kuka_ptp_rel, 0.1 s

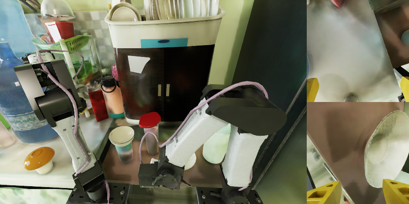R joints 89 95 33 -37 37 17, 106 -53 77, 61 -14 -78, 75 -22 62, 46. L joints 42 93 92 -82 13 61, 254 405 290, 24 -9 -97, -35 -94 0, 94. Camera -247 -6 633, 85 8 -52, 7 -100 -4

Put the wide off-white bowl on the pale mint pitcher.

R: PTP_REL {A1 0.03, A2 -0.01, A3 0.04, A4 -0.08, A5 -0.01, A6 0.09}
R: GRIP(47.2)
L: GRIP(94.4)
